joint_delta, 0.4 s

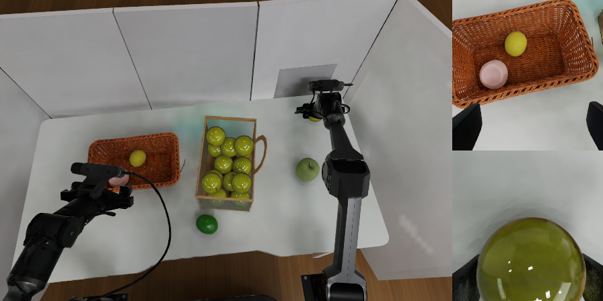R joints -9 151 -128 -7 49 3, 596 -411 30, 37 -13 -92, -13 -99 9, 66. L joints -14 60 -45 3 39 -2, 286 246 253, 59 -11 -80, -19 -98 0, 87. Camera 28 -35 956, 43 -2 -90, -8 -100 -1

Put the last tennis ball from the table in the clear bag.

R529442554508482488484 L500500500500500500501
